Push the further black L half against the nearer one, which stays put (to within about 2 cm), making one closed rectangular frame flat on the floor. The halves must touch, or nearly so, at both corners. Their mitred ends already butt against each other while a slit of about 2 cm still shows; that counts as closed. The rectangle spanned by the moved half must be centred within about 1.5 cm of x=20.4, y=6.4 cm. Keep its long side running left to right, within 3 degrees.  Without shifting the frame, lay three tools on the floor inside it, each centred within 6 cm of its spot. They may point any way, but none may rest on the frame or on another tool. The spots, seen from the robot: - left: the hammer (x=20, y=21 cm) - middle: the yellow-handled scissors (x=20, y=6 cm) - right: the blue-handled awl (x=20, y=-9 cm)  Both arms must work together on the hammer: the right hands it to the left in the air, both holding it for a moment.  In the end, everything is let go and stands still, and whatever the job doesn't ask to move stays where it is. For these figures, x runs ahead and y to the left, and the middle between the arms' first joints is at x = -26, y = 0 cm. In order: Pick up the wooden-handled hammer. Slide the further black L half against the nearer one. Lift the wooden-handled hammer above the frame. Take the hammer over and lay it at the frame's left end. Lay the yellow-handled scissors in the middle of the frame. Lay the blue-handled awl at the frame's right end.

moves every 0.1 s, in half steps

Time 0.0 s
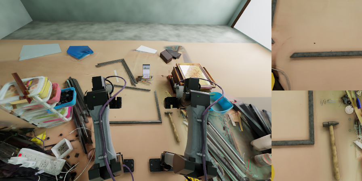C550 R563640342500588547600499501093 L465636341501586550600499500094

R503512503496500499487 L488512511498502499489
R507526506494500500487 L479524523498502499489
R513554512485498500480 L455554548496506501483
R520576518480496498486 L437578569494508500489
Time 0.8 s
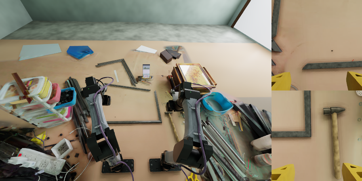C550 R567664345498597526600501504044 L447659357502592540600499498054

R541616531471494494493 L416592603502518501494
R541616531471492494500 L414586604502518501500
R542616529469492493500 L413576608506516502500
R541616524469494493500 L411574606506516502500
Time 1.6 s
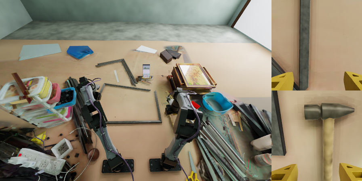C550 R575698353500600496600501509041 L418690389502593536599503487051

R524540505485496496500 L463550535496510493500
R521530506488496497500 L478540519494508492500
R519520506490498497500 L488532507493506490500
R518516503492498498500 L493530502493504490500
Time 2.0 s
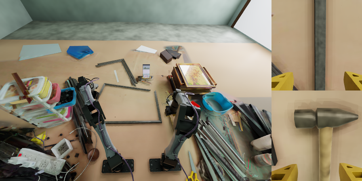C550 R577704354500600491599501510041 L412695396502593537599505484051

R515508500492498498500 L500526492491504489500
R513504499495498496500 L507522483491502489500
R511500499 L509518482493502490500
R511498497 L508516486493502490500
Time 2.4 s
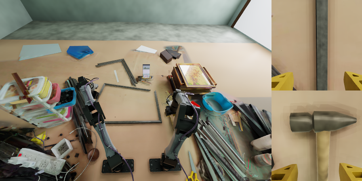C550 R577705355501600491599500510041 L412696396502594535598504483051

R509498496 L506516485495502490500
R507498496 L506514485495502490500
R508498494494500500500 L506516487495502490500
R505500491494500500500 L507514490496500493500
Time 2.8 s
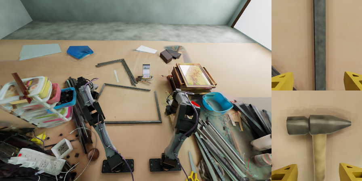C550 R578705356502600492599499511041 L412697395505594533598501482051

R501500488493500502500 L505512495
R498500487493500502500 L504502499
R495500488493500502500
R496500493
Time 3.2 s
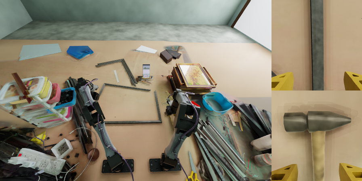C550 R579705355502599489599499511041 L413698394507594532598499482051

R497500495
L499496502
L499492504
L499490504
L499490504
L499490504
L499492504
R502520501 L498506508
R504538501 L499522512
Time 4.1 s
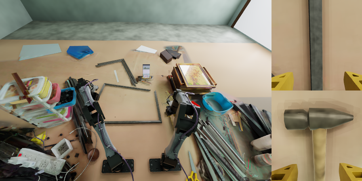C550 R578705354501599488599500511041 L413699394508595532598498482051

R504548501 L499538518
R504550499 L498550520
R504544499 L498552520
R505536504507500498500 L499558518
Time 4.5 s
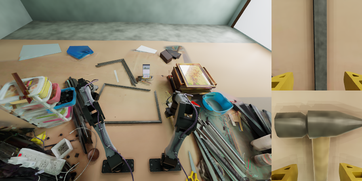C550 R578711353501599486599501511041 L412701396506594534598500482051

R505530505507500498500 L501564513
R505524504 L504558509495500496500
R505520504 L504554507495500496500
R504518501 L505550510
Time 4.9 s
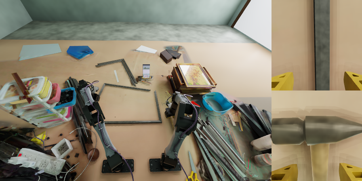C550 R579712354501599487599500511041 L412706396507594533598499482051

R504518501 L504542514
R502518499 L504538516
R502516499 L503536518
R502512499 L506530516
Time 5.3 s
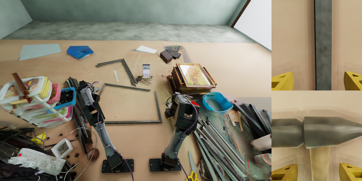C550 R579713353501599488599500510041 L411708397507594532598499482051

R503506503 L506530514
R503502505 L507526512
R499502502 L507526512
L507526512
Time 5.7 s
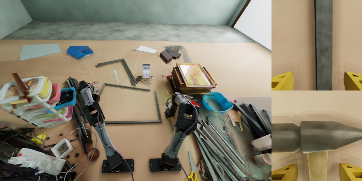C550 R579714354502599489599499511041 L411709397507594533598499482051

L507526512
L507522510
L504510507
L498498506
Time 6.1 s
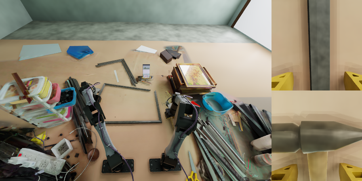C550 R579714354502599489599499511041 L413713398508595531598498482051

L495492503
L496496501
hold
hold
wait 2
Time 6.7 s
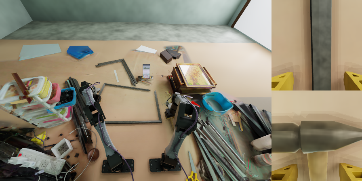C550 R579714354502599489599499511041 L413712399508594532598498482051

R501500498500500500460 L499500498500498500460
R501500498500500500460 L499500498500498500460
R500498500500500500482 L499500498500498500469
R500498500500500500482 L499502496498500499482
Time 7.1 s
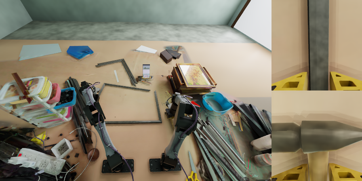C550 R579714354502599489599499511018 L412712399507594533598498482020

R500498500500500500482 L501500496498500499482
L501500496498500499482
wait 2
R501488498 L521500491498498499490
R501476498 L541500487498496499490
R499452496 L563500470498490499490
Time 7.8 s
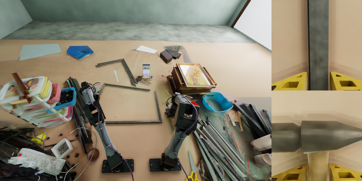C550 R579714354502599489599499511018 L414712397507594534599499484020

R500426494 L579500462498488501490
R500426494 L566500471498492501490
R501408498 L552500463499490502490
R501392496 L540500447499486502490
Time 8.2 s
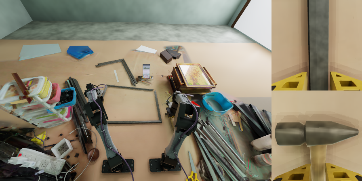C550 R579708354501599488599500511005 L424712392504594534599499489020

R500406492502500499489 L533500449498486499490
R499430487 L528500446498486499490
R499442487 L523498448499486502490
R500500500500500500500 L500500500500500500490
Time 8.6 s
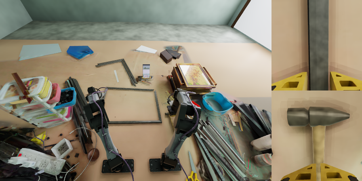C550 R579702353501599486599501511000 L427712384502594535600499496020

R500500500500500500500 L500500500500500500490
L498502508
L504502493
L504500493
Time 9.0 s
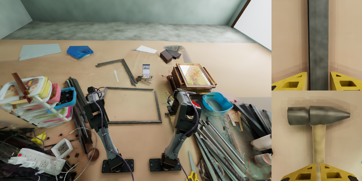C550 R579702352501599486599501511000 L427712385502594535600499496020

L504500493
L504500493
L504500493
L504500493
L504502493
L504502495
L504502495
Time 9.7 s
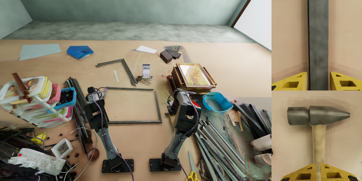C550 R579702352501599486599501511000 L427712384502594535600499496020

L503502497
L503502497
R501498502502500501540 L506502485498498499490
R501498502500500500540 L512500472496496499490
R499498502500500500525 L520500454496492499490
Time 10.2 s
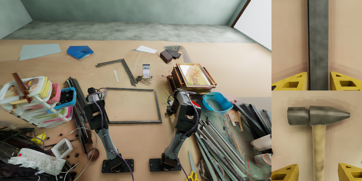C550 R579702352501599486599501511039 L428712382502594535600499496020

L525500443496488501490
R501512502502502499500 L527500448496488501490
R502526501504502499500 L526500460496490501490
R502540501 L518500480498492501490
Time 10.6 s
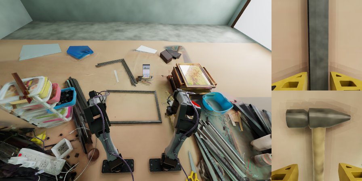C550 R579704352501599486599500511040 L432712374501594534600499499020

R502542499504502499500 L515500490498494501490
R505536504506504500500 L512500495
R505534505504504499500 L512500495
R503528505 L512500495
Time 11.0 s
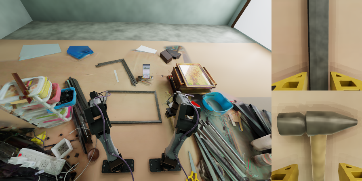C550 R579708352501599488599500510040 L434712373501594534600499500020

R501528502 L511500497
R501532498 L508500500
R499534496 L506500502
R499534496 L506500502
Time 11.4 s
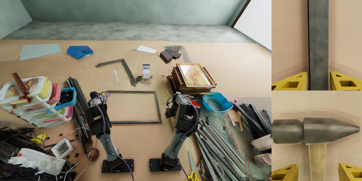C550 R579711353502599489599499510040 L434712372501594534600499500020

R499526496 L506500502
R499520496 L504500501
R501514496
R499514496
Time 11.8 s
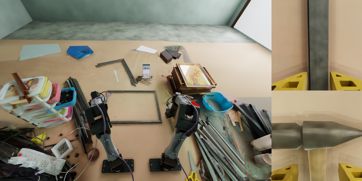C550 R579712353502599490599499510040 L435712373501594534600499501020

R499514496
R499512496
R499508496
hold
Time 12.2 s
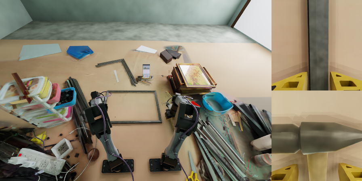C550 R579714352502599488599500510040 L435712373501594534600499501020

hold
hold
hold
R499498502502500501460 L501498498500500500540
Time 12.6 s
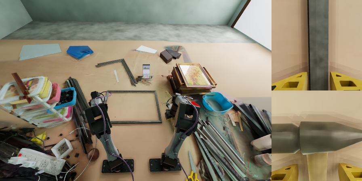C550 R579714352501599488600500510029 L435712372500594533600499501025

R500498500502500501460 L501498498500500500540
R500498500502500501482 L499498502500500500531
R500498500502500501482 L497496510
R500498500502500501482 L494494513506500502500
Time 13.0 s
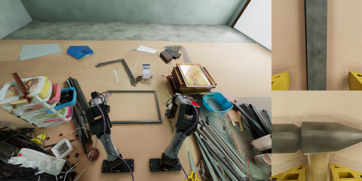C550 R579714352501599488600500510018 L436712370501595530600498501060

L494494515508500502500
L494494513506500502500
L494494513506500502500
L496494513506500502500
R500488500 L495486509
R501478498 L497476503
R501454496 L499458496
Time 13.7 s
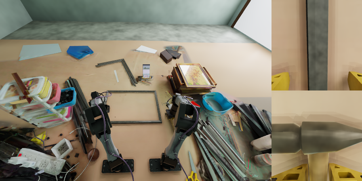C550 R579714352501599488600500510018 L435712371501595531600499501060

R501430496 L501438490
R500406494 L502418484
R495386495 L504406480
R495388495 L504418480
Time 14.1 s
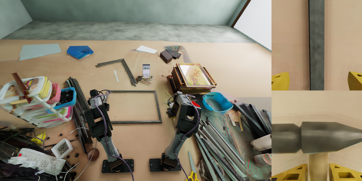C550 R580707353502600490600499509018 L436703370500594533600500501060

R493404490 L504438478
R490430483494498500490 L506462479
R490448483494498500490 L506476481
R492456485 L504480487
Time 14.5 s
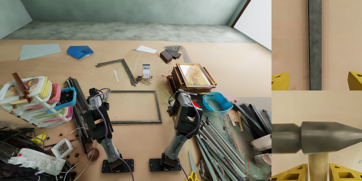C550 R580702352502599490600499509018 L436699369500595533600500501060

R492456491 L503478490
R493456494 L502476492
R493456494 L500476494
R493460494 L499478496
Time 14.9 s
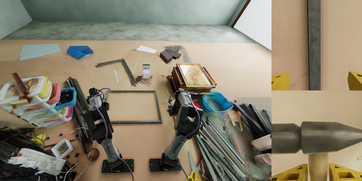C550 R580699352502600490600499509018 L437698368500595532600499501060

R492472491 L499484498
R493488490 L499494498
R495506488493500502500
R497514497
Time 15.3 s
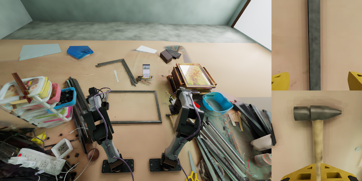C550 R580695350502599490600499509000 L437696368500594533600500501060

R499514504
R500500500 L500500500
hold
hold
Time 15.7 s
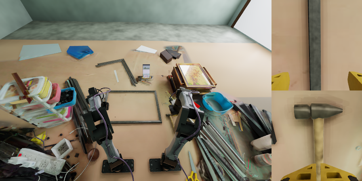C550 R580695350501599489600500509000 L437696368500594533600499501060

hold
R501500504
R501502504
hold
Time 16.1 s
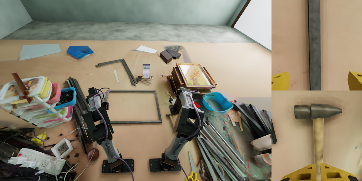C550 R580694350502599489600499509000 L437696368500594533600499501060

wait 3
R499502502500500500540
R500504500500500500540
R499502502500500500525
R499502502
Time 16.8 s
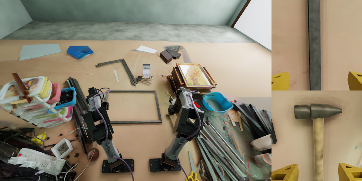C550 R580695350501599489600499509039 L437696368500594533600499501060

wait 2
R502524501
R502546499
R503568497
R504578495
R504572499
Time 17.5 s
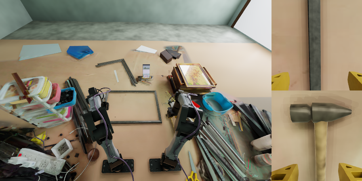C550 R579703348501599486600501509040 L437696368500594533600499501060

R507560506
R509548507507502498500
R509536505
R508532502
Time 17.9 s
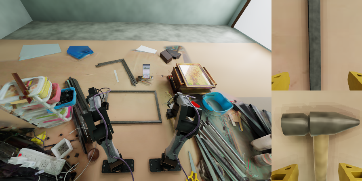C550 R579708349501599488600500509040 L437696368500594533600499501060

R506532500
R503534497
R504534495
R504532495
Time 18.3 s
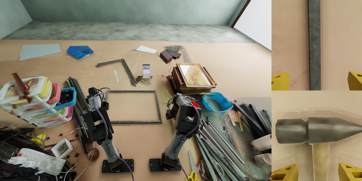C550 R579711349501599488600500509040 L437696368500594533600499501060

R505532495
R504526495
R504520495
R504516495
